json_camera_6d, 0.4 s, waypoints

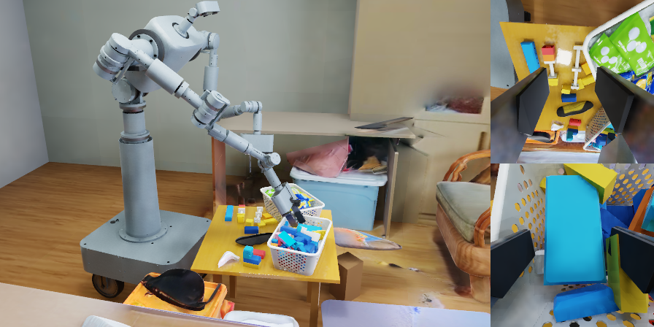R 231 260 1873, 50 86 11, -33 31 -89, 80. L 53 30 2145, -2 99 16, 100 3 -4, 50. Camera 983, 0 -94 -34
{"right": {"position": [0.231, 0.260, 1.873], "rotation": [0.798, -0.410, -0.442, -0.333, 0.311, -0.890], "gripper": 0.080}, "left": {"position": [0.053, 0.030, 2.145], "rotation": [0.046, -0.155, 0.987, 0.999, 0.030, -0.042], "gripper": 0.050}}

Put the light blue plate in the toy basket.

{"right": {"position": [0.211, 0.194, 1.845], "rotation": [0.798, -0.410, -0.442, -0.335, 0.310, -0.890], "gripper": 0.080}, "left": {"position": [0.055, 0.029, 2.142], "rotation": [0.050, -0.151, 0.987, 0.999, 0.021, -0.047], "gripper": 0.050}}
